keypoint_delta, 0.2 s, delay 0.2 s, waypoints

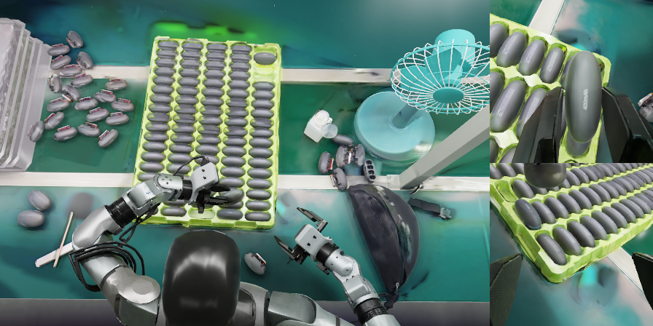R 119 963 184, -65 40 65, 65 -17 75, 81. L -32 968 258, 85 52 3, 19 -26 -95, 26. Camera 1083, 1 94 33, 100 -1 0

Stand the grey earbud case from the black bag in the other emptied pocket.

R504500501498501497506502502 L476484487428581512444559465
